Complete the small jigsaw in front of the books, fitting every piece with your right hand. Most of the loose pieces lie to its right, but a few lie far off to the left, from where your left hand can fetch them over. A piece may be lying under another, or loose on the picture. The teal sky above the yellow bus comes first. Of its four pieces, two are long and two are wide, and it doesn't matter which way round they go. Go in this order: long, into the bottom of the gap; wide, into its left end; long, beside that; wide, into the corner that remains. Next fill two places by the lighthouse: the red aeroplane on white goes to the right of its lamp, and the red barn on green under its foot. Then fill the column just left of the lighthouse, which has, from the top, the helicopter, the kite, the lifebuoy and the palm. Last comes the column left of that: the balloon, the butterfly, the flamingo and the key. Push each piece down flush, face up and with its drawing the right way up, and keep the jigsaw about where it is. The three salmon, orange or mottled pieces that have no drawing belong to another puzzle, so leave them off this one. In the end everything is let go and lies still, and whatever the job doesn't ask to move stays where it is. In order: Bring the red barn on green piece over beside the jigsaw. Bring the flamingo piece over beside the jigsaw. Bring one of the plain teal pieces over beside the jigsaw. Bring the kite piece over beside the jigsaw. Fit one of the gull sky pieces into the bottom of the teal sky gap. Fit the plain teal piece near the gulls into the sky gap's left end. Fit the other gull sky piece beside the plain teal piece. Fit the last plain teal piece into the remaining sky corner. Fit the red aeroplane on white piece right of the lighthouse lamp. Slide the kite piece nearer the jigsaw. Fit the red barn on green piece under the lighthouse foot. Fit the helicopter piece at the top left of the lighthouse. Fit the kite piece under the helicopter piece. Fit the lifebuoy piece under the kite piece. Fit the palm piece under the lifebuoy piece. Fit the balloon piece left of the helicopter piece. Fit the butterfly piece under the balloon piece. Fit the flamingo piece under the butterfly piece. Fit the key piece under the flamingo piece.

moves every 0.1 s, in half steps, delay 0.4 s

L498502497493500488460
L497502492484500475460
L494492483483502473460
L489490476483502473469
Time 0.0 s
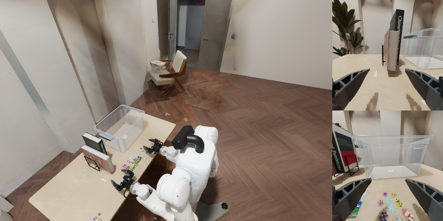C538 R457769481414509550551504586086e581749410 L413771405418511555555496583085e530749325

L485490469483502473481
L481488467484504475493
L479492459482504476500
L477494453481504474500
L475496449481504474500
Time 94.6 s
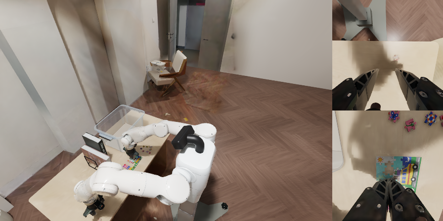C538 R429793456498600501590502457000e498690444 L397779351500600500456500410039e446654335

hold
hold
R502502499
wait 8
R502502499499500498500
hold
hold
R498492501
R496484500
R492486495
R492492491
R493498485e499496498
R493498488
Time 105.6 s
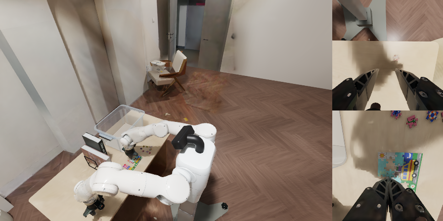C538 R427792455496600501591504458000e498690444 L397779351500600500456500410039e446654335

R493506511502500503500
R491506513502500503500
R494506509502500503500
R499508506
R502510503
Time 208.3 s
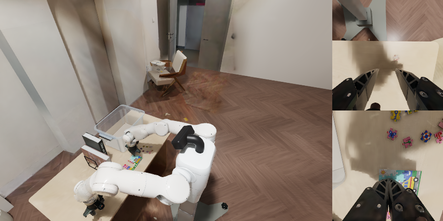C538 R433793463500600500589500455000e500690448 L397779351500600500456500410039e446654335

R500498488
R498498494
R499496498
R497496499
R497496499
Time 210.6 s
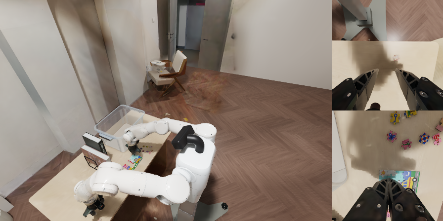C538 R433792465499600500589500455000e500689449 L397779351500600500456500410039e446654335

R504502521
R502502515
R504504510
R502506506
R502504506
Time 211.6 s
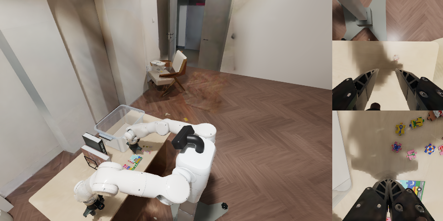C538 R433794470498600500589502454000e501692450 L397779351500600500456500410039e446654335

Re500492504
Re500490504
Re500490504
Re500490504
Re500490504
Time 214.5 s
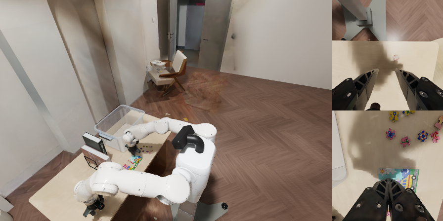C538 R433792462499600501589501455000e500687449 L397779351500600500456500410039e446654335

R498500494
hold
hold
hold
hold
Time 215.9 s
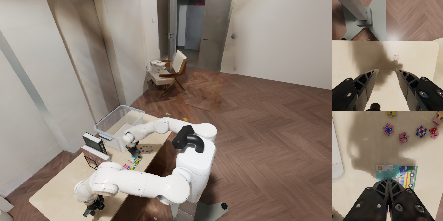C538 R433792460500600500589500454000e500686449 L397779351500600500456500410039e446654335

R505506504
R503504505
R503502505
R502502506
R502502506
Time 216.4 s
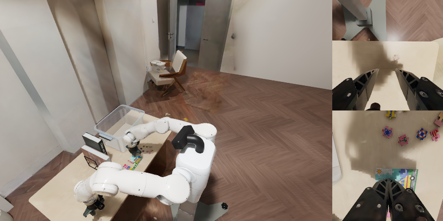C538 R434793462500600500589500454000e500687450 L397779351500600500456500410039e446654335

R502502503
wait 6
R498494501
R497484502
R495488496
R489492490
R489498483
R490500485
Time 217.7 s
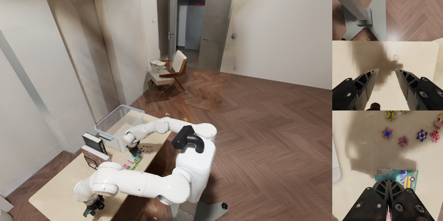C538 R435793462500600500589500454000e500687450 L397779351500600500456500410039e446654335

R494498490
R496496493
R496496493
R492496495
R491494496
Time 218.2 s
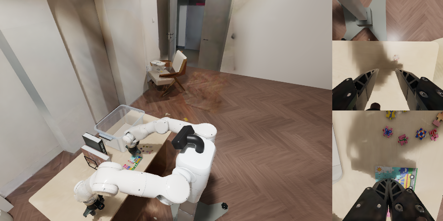C538 R434793461500600501589500455000e500687449 L397779351500600500456500410039e446654335

R495496496
R498500494
hold
hold
hold
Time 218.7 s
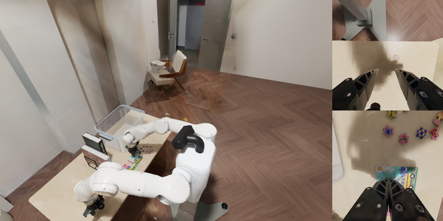C538 R434793461500600501589500454000e500687449 L397779351500600500456500410039e446654335

hold
R502500506
R503500512
R506502517
R506502517
R507508512
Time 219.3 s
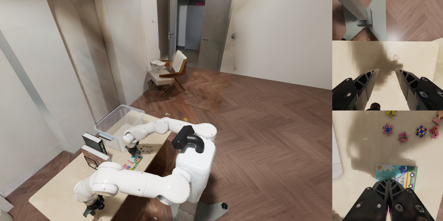C538 R433793460500600500589500455000e500687449 L397779351500600500456500410039e446654335

R509512506
R508510505
R506506506
R504504507
R504504507
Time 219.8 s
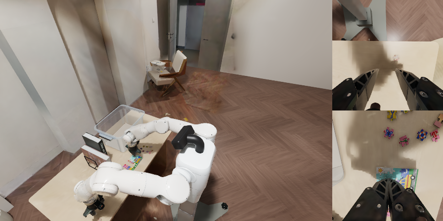C538 R434793462499600500589501454000e500687450 L397779351500600500456500410039e446654335

R503502505
R503502505
R503502505
R502502503
hold
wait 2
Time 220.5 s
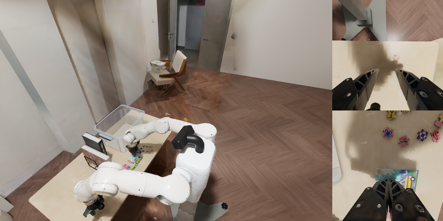C538 R434794462500600500589500455000e500687450 L397779351500600500456500410039e446654335

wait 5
R500492500
R498484501
R503488512
R506494520
R507498519
R502496515
R502496515
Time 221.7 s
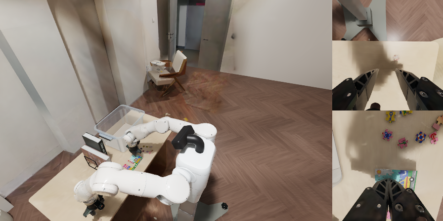C538 R435793463500600501589500455000e500686450 L397779351500600500456500410039e446654335

R502498515
R501498513
R499496510
R497498507
R497502502
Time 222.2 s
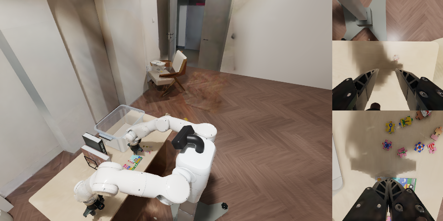C538 R437793467500600501589500454000e501686452 L397779351500600500456500410039e446654335

hold
R496500498
R494498499
R496498498
R498498497
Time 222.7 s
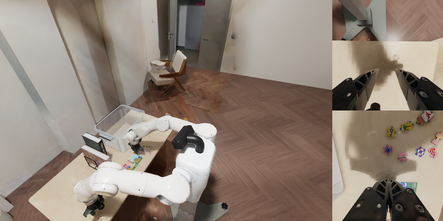C538 R438794469500600501589500454000e502686453 L397779351500600500456500410039e446654335

R498498497
R498498497
R498498497
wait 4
R498498497
R498498497
R497500495
R497500495
R498500497
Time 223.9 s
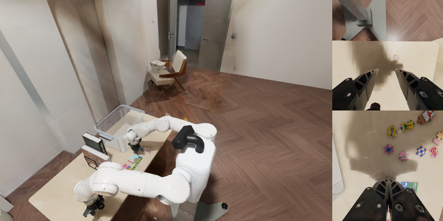C538 R437794469500600501589500455000e502687453 L397779351500600500456500410039e446654335

hold
hold
hold
hold
hold
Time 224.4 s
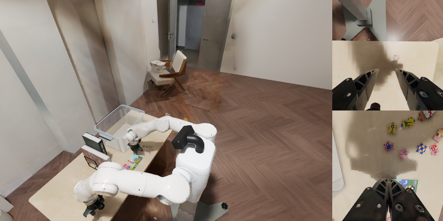C538 R437794468500600501589501455000e502686453 L397779351500600500456500410039e446654335

R501494502
R501484502
R493486488
R485494476
R484500467
R492502479
R495502484
R494502487
R492502484
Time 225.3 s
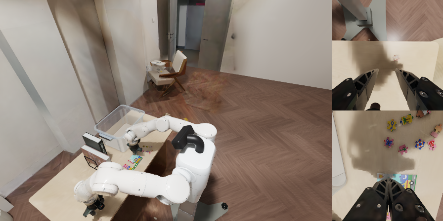C538 R436792466500600501589500454000e501685452 L397779351500600500456500410039e446654335

R493502485
R496500486
R496500486
R495500489
R494500494
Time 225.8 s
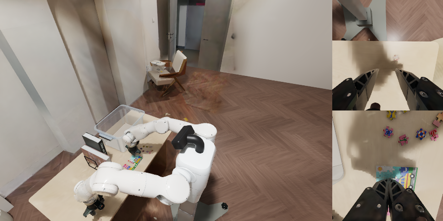C538 R434792461500600501589500454000e500686449 L397779351500600500456500410039e446654335

hold
hold
hold
hold
hold
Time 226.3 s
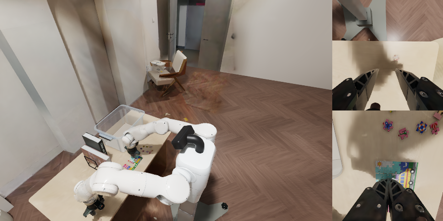C538 R432792458500600500589500454000e499687448 L397779351500600500456500410039e446654335

R506502501
R511502502
R508504505
R502506503
R501506502
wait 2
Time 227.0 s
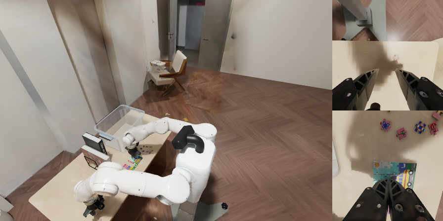C538 R434793458500600500589500455000e499686448 L397779351500600500456500410039e446654335

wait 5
R498492501
R496484500
R503488517
R510494531
R512500535
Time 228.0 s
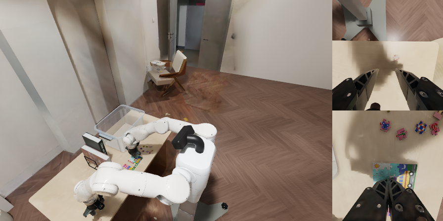C538 R434794459500600501589500454000e500686449 L397779351500600500456500410039e446654335

R508500531
R504500526
R503500524
R506500520
R506500517
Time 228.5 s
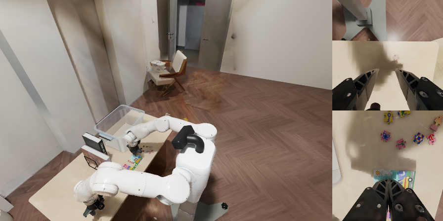C538 R436793463500600500589500454000e501685451 L397779351500600500456500410039e446654335

R506502517
R503500512
R503502508
R500504504
R500504504
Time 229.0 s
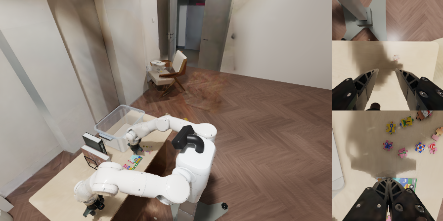C538 R437793467500600500589500454000e502685453 L397779351500600500456500410039e446654335

R499502503
hold
hold
hold
hold
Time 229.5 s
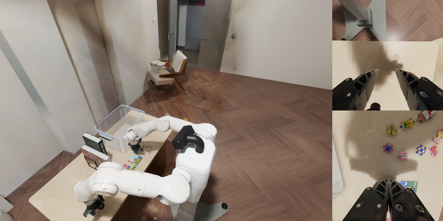C538 R437794469500600500589500454000e502686453 L397779351500600500456500410039e446654335

hold
hold
R499500498
R498500497
R498500497
R498500497
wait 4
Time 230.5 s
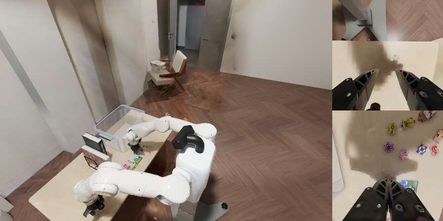C538 R437794468500600500589500455000e502687453 L397779351500600500456500410039e446654335

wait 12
R500492500
R501484502
R493486488
R485494476
R484500467
R492502479
R493500485
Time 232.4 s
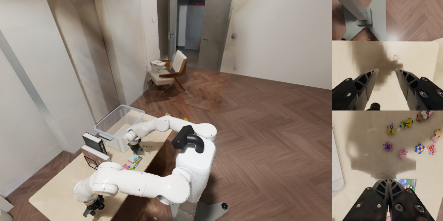C538 R437793468500600501589500454000e501686452 L397779351500600500456500410039e446654335

R494500487
R493500485
R493500485
R493500485
R493502485
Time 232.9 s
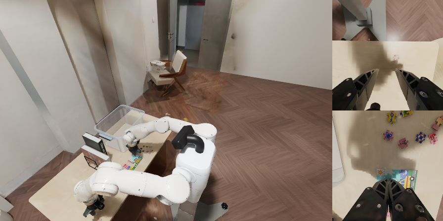C538 R434792462500600501589500454000e500686450 L397779351500600500456500410039e446654335

R495502489
R498500494
hold
hold
hold
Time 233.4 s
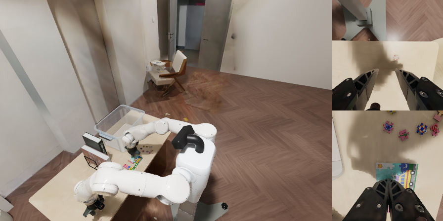C538 R433792459500600501589500454000e499687448 L397779351500600500456500410039e446654335

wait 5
R504500510
R505502516
R506502517
R506502517
R507502519
R507502515
